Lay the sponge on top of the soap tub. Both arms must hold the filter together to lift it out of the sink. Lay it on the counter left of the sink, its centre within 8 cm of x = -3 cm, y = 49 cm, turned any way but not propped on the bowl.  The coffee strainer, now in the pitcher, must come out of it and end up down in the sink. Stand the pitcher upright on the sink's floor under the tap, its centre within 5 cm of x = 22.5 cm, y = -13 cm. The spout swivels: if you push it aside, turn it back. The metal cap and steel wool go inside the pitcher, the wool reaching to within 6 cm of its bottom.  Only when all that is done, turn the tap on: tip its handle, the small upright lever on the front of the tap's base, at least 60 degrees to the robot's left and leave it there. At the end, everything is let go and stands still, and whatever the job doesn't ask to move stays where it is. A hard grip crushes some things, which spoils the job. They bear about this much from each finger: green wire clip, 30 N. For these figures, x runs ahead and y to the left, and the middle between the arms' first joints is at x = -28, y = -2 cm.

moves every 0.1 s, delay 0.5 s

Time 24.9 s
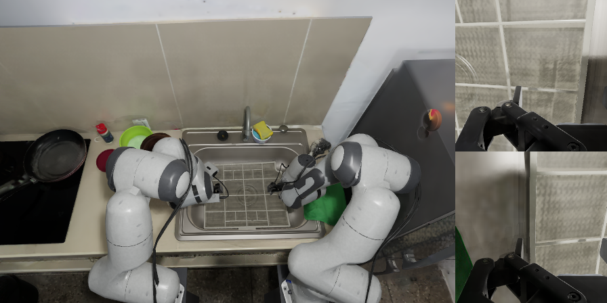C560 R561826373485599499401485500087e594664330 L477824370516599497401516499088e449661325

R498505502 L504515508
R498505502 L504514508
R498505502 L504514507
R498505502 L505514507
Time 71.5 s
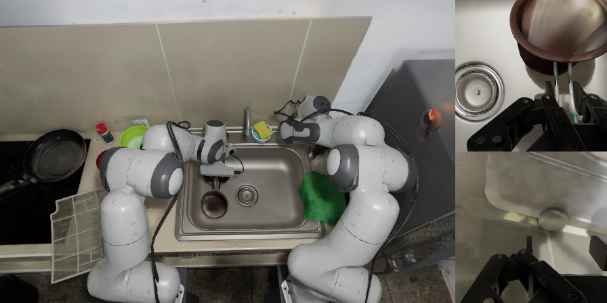C560 R573780446488591539405500470068e589659327 L485806376498593462400501508025e445661326

L503534519
L504533516
L504532514
L503524510
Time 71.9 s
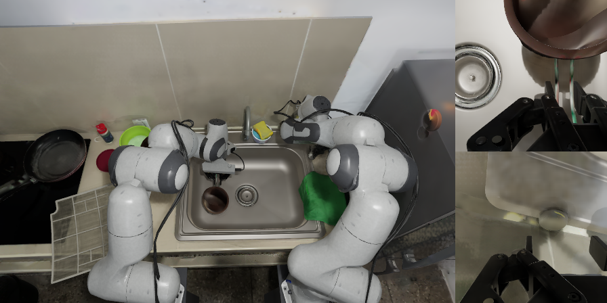C560 R573780446488591539405500470068e589659327 L486813383497593463400500508025e446668332

L503517507
L502511505499500500521
L502508503499501500521
L501506502499501500519
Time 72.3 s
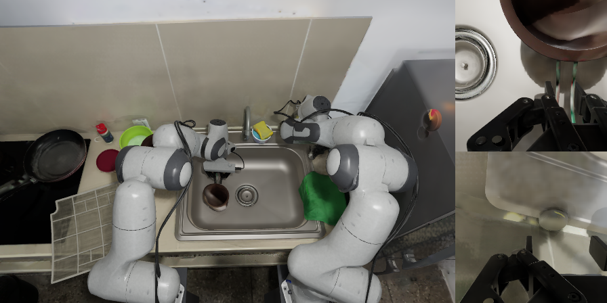C560 R573780446488591539405500470068e589659327 L486821387497593463400500508025e447675336

L501507501499500500510
L501507501
L500506501
L500504500
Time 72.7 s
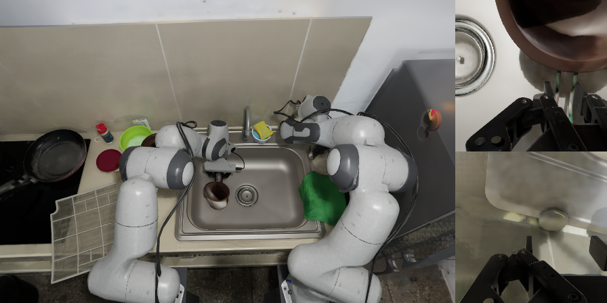C560 R573780446488591539405500470068e589659327 L487824389497593463400500508032e448679338

hold
hold
L501498500
L500497500
